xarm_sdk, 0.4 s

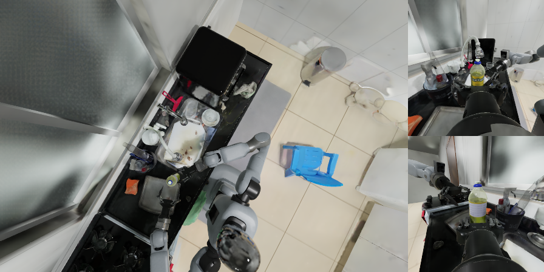R 389 -13 271, 52 81 -26, 84 -54 0, 54. L 377 26 325, 32 -88 -34, -94 -34 1, 102. Camera 310 -274 1572, 4 -7 -100, -87 -50 0
right.set_servo_cartesian([389.2, -13.0, 271.0, 179.4, -74.8, 58.1])
right.set_gripper_position(455)
left.set_servo_cartesian([376.7, 26.5, 325.2, 178.7, -70.1, -68.7])
left.set_gripper_position(848)

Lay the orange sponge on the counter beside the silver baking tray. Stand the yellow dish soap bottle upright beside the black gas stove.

right.set_servo_cartesian([389.1, -13.0, 271.1, 179.4, -74.8, 58.0])
right.set_gripper_position(115)
left.set_servo_cartesian([383.4, 7.8, 316.8, 178.8, -69.9, -69.0])
left.set_gripper_position(850)
